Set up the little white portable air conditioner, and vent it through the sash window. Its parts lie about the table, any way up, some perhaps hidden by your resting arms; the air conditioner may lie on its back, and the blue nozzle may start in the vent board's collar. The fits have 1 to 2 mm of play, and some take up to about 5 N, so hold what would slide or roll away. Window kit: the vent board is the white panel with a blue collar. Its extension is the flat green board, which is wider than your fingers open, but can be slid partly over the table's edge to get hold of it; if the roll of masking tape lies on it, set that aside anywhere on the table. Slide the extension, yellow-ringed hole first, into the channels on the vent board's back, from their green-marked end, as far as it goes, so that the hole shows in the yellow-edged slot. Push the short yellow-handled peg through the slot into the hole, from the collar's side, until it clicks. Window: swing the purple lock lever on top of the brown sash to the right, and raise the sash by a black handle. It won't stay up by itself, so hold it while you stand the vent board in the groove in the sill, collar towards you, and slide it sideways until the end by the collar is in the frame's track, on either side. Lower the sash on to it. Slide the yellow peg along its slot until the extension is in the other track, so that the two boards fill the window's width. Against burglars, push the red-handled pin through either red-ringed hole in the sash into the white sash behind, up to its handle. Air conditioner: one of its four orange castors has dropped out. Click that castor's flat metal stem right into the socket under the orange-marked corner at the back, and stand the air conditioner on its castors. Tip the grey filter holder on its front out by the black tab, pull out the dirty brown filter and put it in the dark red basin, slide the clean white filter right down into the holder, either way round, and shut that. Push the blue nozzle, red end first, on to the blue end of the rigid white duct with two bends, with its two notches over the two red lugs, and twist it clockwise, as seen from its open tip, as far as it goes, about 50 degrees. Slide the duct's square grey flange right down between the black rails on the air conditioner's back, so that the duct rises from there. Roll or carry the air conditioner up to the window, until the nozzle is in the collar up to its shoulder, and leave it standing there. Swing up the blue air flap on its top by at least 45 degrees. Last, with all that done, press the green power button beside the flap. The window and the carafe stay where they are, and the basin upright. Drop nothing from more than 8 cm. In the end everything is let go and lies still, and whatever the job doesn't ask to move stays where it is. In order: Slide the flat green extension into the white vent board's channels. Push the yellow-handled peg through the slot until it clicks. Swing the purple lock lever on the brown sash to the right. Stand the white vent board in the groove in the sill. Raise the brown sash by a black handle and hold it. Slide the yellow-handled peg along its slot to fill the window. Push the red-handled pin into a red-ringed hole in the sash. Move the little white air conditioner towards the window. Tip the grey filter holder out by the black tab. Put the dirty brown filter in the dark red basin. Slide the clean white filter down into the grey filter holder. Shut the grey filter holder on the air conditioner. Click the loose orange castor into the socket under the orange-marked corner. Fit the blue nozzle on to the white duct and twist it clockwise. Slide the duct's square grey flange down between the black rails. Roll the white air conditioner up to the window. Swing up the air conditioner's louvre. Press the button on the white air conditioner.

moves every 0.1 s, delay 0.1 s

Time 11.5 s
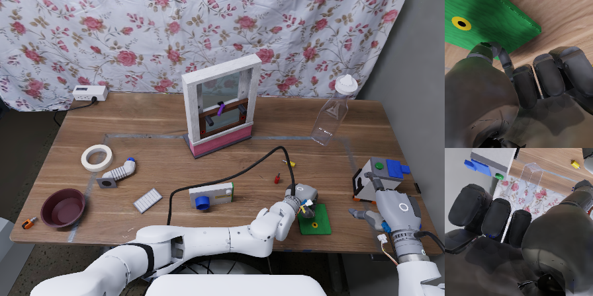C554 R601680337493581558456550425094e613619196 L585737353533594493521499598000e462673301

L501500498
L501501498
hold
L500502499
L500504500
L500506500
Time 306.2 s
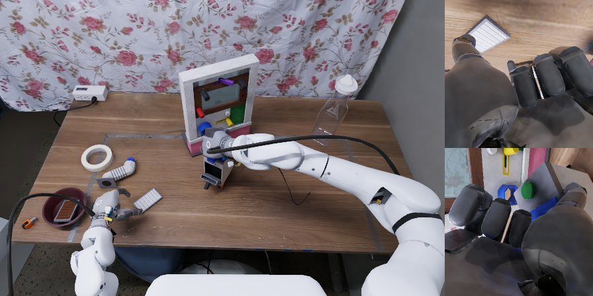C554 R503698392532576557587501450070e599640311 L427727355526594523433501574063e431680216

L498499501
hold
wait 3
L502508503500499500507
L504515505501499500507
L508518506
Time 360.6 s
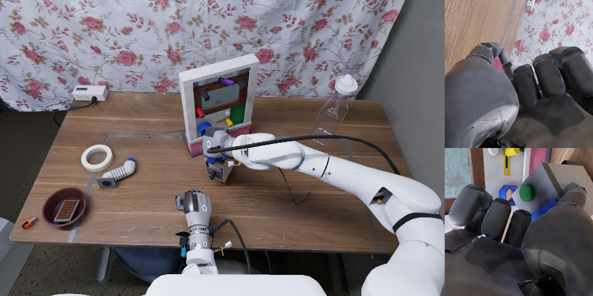C554 R504697392532576557586502450069e599640311 L471718356433554551511439578000e417685257

L472490498499493495500
L466483501500493495500e490495483
L478488501500495496500e497498481
L477490498500494496500
L472488499499493496500
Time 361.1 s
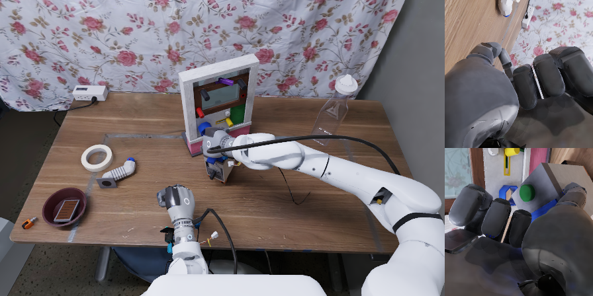C554 R504697392532576557586502450069e599640311 L458713356431558544499439579000e414684249

L466483501500493495500
L478488501501496497500e498498484
L479488500501495497500e502499480
L472490497499493495500
L465484500500492495500
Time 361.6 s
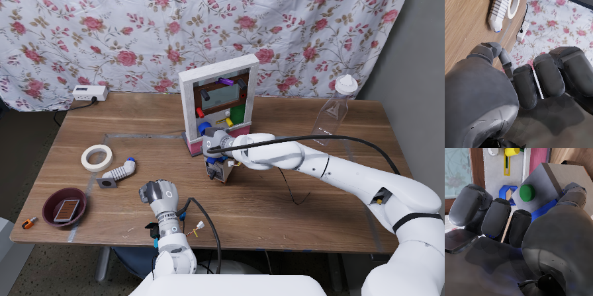C554 R504697392532576557586502450069e599640311 L445707357431562536487440579000e412682245

L477487501501495497500e499498488
L478491499500495496500e502499485
L470496496498493494500
L464492498499493494500
L464495497499494493500
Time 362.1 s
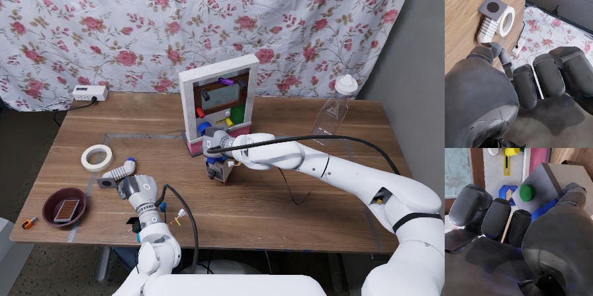C554 R504697392532576557586502450069e599640311 L431703357432568528474442578000e409680241

L464501495499494493500e491491485
L463504494498494493500e493491482
L476503494499496495500
L476502494499497496500
L472507494498496493500
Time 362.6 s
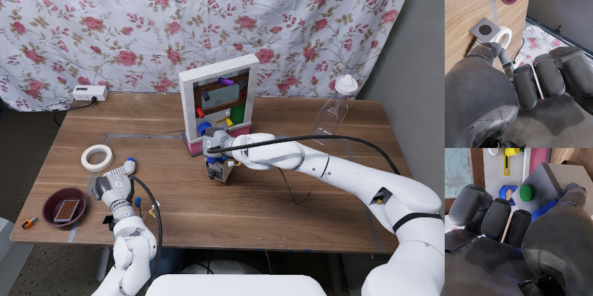C554 R504697392532576557586502450069e599640311 L415705356438576520461448576000e403675237

L464507493498495493500
L477501496500497496500
L477502495499497496500e492490492
L472507494498496493500
L463506493498494493500
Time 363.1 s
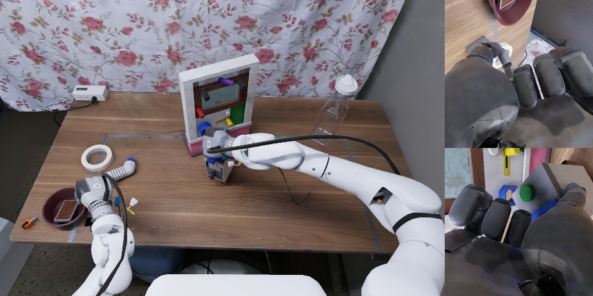C554 R504697392532576557586502450069e599640311 L402709354446583513451456575000e397669235

L475501496499496497500
L476502496499497497500
L472508494498496493500
L463507492498495493500
L474502495499497497500
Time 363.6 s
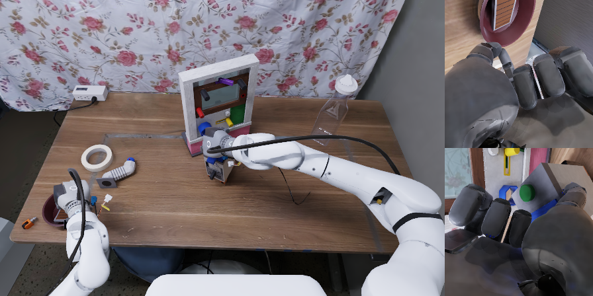C554 R504697392532576557586502450069e599640311 L388713352455589505441466573000e393663232

L474502495498497497500
L471508495497496494500
L462507494498494493500
L474503496499496496500
L474503495499496496500
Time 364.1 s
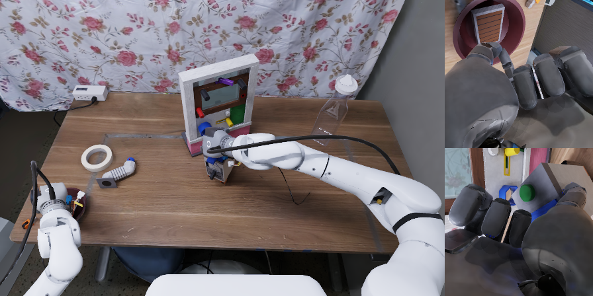C554 R504697392532576557586502450069e599640311 L373717350464593499433475570000e391659229

L471507495498496494500
L462508492498494493500
L474503495499496496500
L474504495499496496500
L472508495498496494500
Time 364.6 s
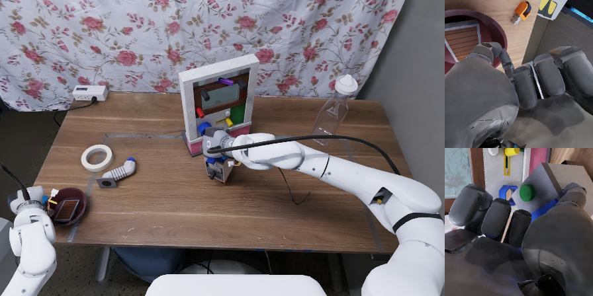C554 R504697392532576557586502450069e599640311 L360720348473596494426484565000e391659228

L465508494498495494500
L474503498499497496500
L479502498499497496500
L482503498499497496500
L482502498499497497500
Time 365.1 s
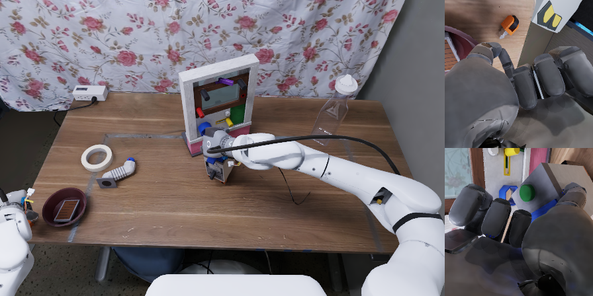C554 R504697392532576557586502450069e599640311 L347724346483598489421493561000e390658230

L486502499499498498500
L489502500499499498500
L492502500
L493501500500499498500
L494501500
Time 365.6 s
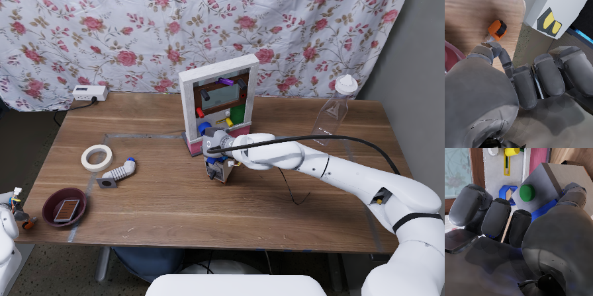C554 R504697392532576557586502450069e599640311 L341725345487598487419497559000e389658232

L494500500500499499500
L494501500499499498500
L497501501
hold
L502499501
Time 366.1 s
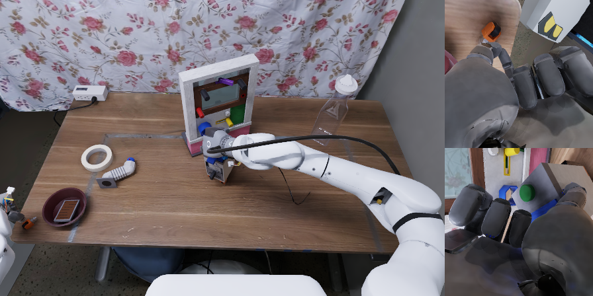C554 R504697392532576557586502450069e599640311 L338726345490598486418500557000e388658233

L502499500
L502500500
L502500500
hold
hold
hold
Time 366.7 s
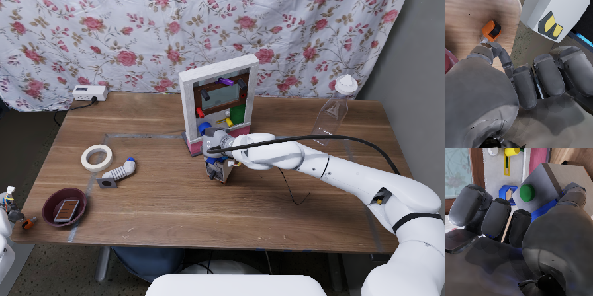C554 R504697392532576557586502450069e599640311 L338726345490599486418500557000e388658233

hold
R500494500 L500500501500505500538
R500489500 L499500501500509500538
R501485502 L495500499500509501524
R502486505 L494500498500505501500
R501483507 L496500498
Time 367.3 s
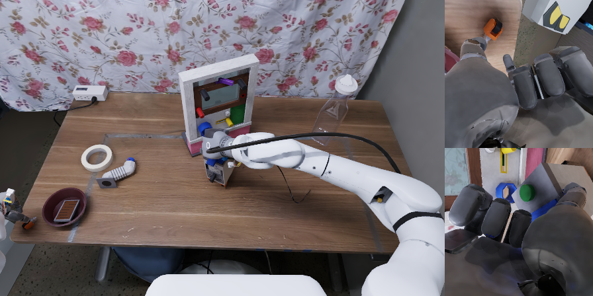C554 R503697389532577555587500450069e599639311 L339726345489599487425500566035e388656232

R501482507 L498499499
R500481508503501501490
R500481508503501501490
R501482507
R501483507
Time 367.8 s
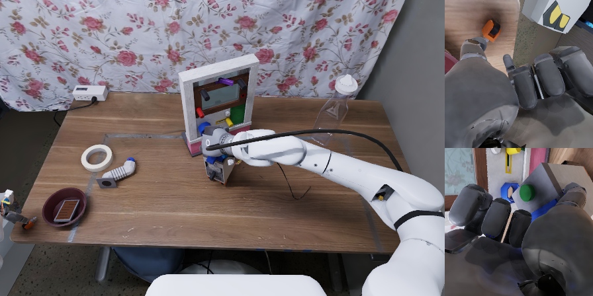C554 R503693390532577555587500450069e599638312 L338726345488598487425500566035e387656232

R501486507
R501488507
R501489506
R501490507
R501490507
R501490507
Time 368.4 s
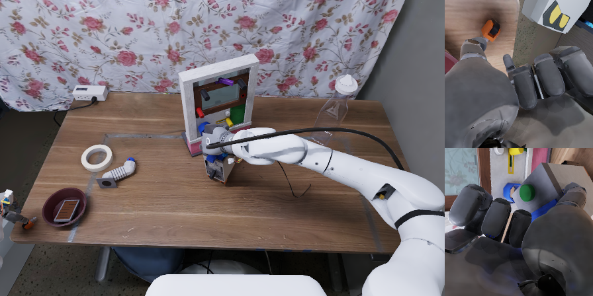C554 R503692390532577556587500450069e600637312 L338726345488598487425500566035e387656232

R501492505
R501495503
R500498502
hold
hold
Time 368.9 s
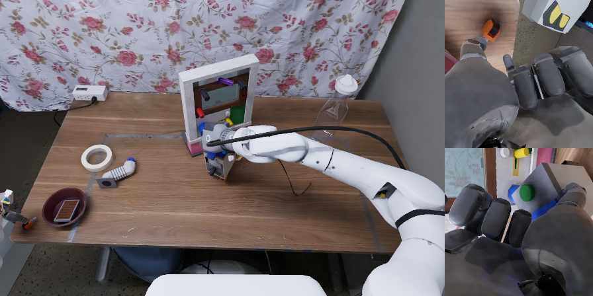C554 R504689391532576557587501450069e600636312 L338726345488598487425500566035e387656232

L498511499
L497520498
L499524496
L501517497
L500513499
L499512499
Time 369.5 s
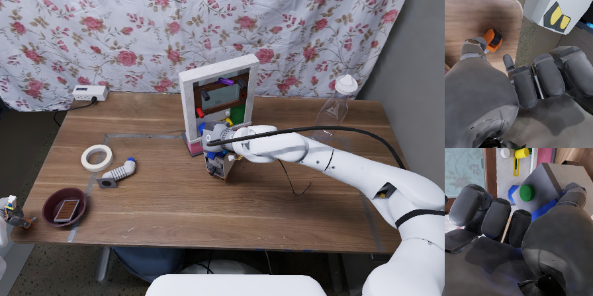C554 R504689391532576557586501450069e600636312 L337733344488598487425499566035e388657232

L500512498
L500511498
L501509499
L501508499
L501508499
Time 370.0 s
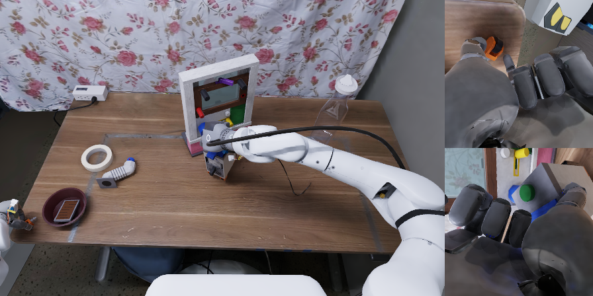C554 R504689391532576557586501450069e600636312 L336737344488598487425499566035e389659233

L500509499
L500507500
L501504500
hold
hold
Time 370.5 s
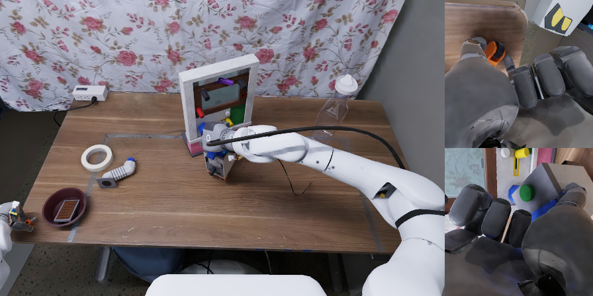C554 R504689391532576557586501450069e600636312 L336739343488598487425500566035e389659234

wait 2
L501501501500500500463
L501501501500500500463
L500502501500500500487
L500502500500500500487
L500502500499500500487
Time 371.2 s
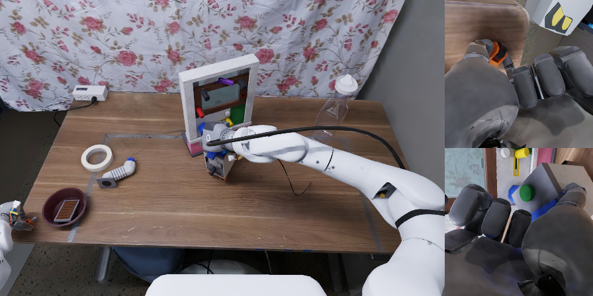C554 R504689391532576557586501450069e600636312 L336739344488598488425499567017e389660234

L500503500
L500503500
L501503498
L501503498
L501503498
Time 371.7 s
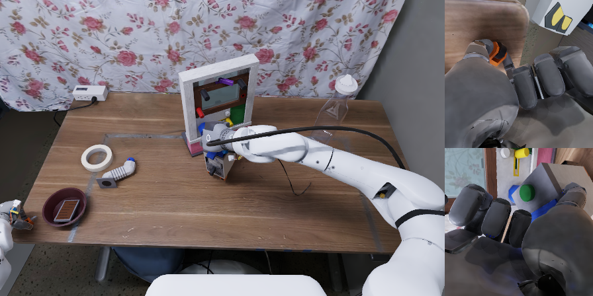C554 R504689391532576557586501450069e600636312 L336739344488598487425499567017e389659234

L501503498
L501502498
L501502498
L501502498
R499479492503493498490 L501486498
R499457485506486496490 L501470498
R499457485508484496490 L500458499502501501490
R501470489508486497490 L499454500504502501490
R502485488505489497490 L501460497503502501490
R502493487504489497490 L502461496502502501490
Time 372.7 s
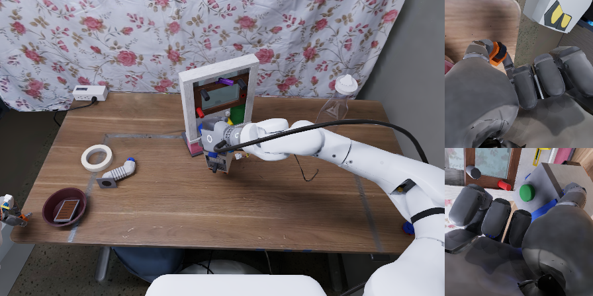C554 R502676385522569569595501469069e605628310 L338726343488599488427500568017e388656229

R501496488505489497490 L504459496503503501490
R502500487505489497490 L503457495503504502490
R501501491503493498490 L501470496502502502490
R502502491503493497490 L501470497503502501490
R501502489504491497490 L504466496503503501490
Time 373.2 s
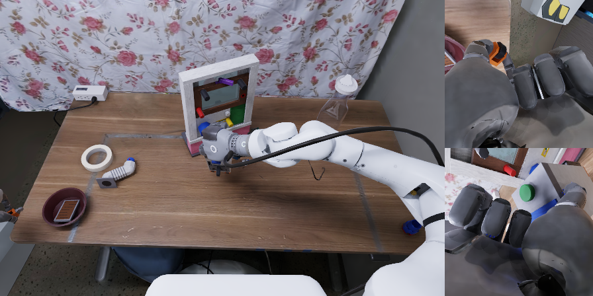C554 R502674380512562577599498486069e609626307 L340711340487599491430498571017e388651223

R501502486504489497490 L502458495503503502490e499487486
R501502490502493498490 L501469497502502502490e499489490
R502503490503493498490 L501470496502502502490
R501502489504491497490 L504465495503503501490
R501503486504490497490 L504457495504503502490
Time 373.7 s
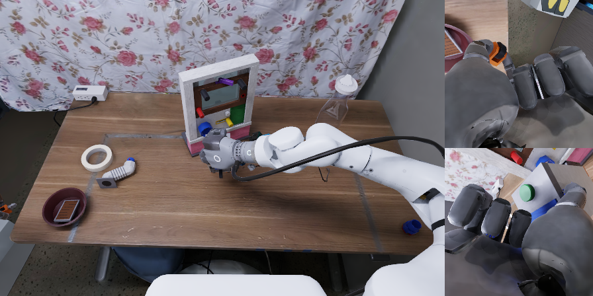C554 R502673376502556583600495501069e612625304 L343697338486599494434495575017e388648218

R501502490502493498490 L500469497503502502490
R502503490502493498490 L502469497502502501490
R501502489504491497490 L504465495502503501490
R501503487504490497490 L503457495503503502490
R501503489502493498490 L501469497503502502490
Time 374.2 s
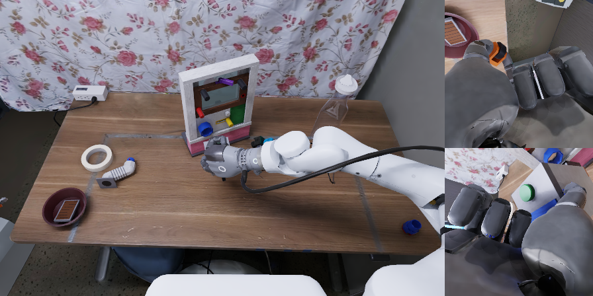C554 R501673371490550586598490517069e615624301 L346682335485599498437493578017e389645214

R502504489503492497490 L504470498503503502490
R501504487504489496490 L509466497503505501490
R501504485503489497490 L509463497504505501490
R501503485504489497490e506503490 L516471501506506500490
R501503485505488497490e506503489 L527480505506509499490
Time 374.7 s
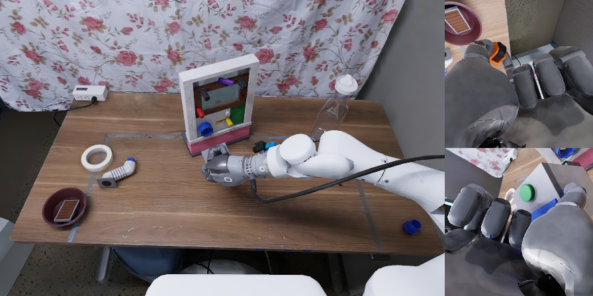C554 R501673366477544587593483533069e618623297 L351668334485599503443489582017e389644212

R500503485504490497490 L527485506506509499490
R500503487504491498490 L527489508506509499490
R500502487504490498490 L530493510506510498490
R500504485503489497490 L535496512507511498490
R500503490502493498490 L523497508505507498490
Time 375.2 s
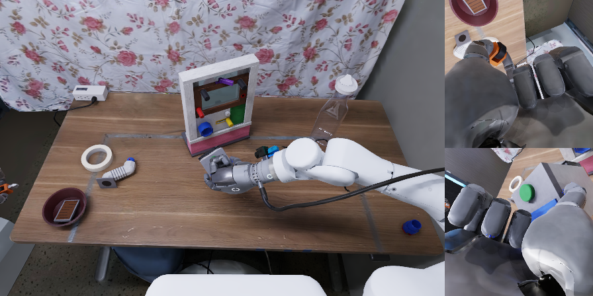C554 R501673360462538585584475548069e620623293 L365664337490598514457483589017e391646210

R500502491503494499490 L524498507504508498490
R500501489504491498490 L529497509506510498490
R500503485503489497490 L536498511506511497490
R500503490502493498490 L524498507504507498490
R500502492503494498490 L524497508504507498490
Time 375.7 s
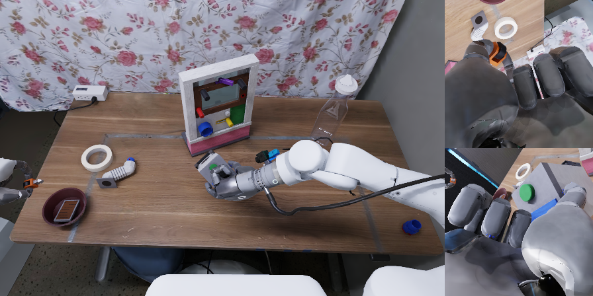C554 R500674355451534580574469559069e621622291 L379665341497597523470477593017e393649210

R500502489504491498490 L529496510506509497490
R499502486504489498490 L536497511507512497490
R500502490502493499490 L524498507504508498490
R500503490502494498490 L523498507504507498490e501509507
R500503488503491497490 L529497510506509498490e501511509
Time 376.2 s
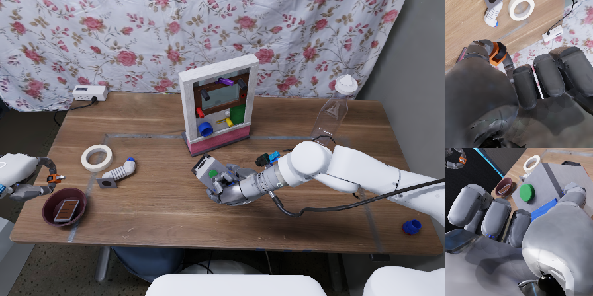C554 R500674351441531575564462566069e622622290 L393664345506595530483471594017e393651212

R499502486504489497490 L536497512507511497490
R500501491502493499490 L523497508504507498490
R501503492502494499490 L523499508504507498490
R501506490504491498490 L529499511505510497490
R500508488504490497490 L536501512506512496490
